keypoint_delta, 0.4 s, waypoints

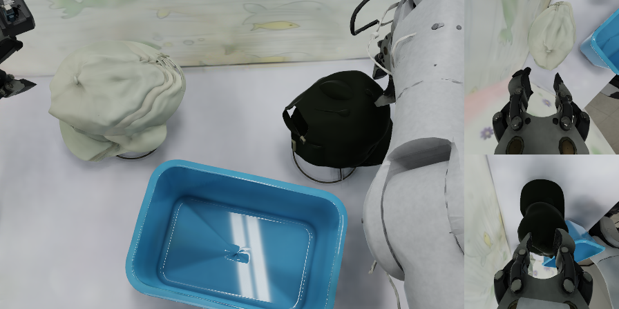R 249 787 355, -2 100 -9, 29 -8 -95, 43. L -301 669 329, 35 87 35, 53 13 -84, 43. Camera 1034, 0 96 29, 100 0 0

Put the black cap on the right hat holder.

R509469501500500504503500495 L500500500502501497497500504
